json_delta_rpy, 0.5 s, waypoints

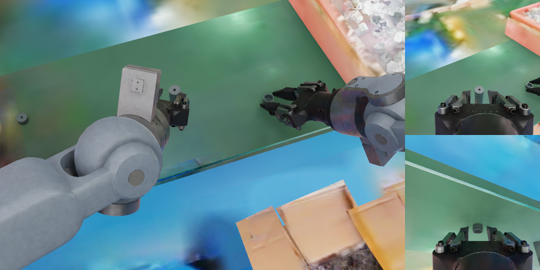R 595 -298 12, 65 33 -68, -45 89 0, 32. L 596 -114 127, 63 -37 -68, -51 -86 0, 32. Camera 118 -4 911, 44 -15 -88, -32 -95 0

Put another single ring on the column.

{"right": {"position": {"x": 1.2, "y": 0.4, "z": 1.6}, "rotation": {"roll": 0.0, "pitch": 0.0, "yaw": -0.4}, "grip": 0.11}, "left": {"position": {"x": -8.8, "y": 4.2, "z": 12.9}, "rotation": {"roll": -0.1, "pitch": -0.2, "yaw": -0.1}, "grip": 0.32}}
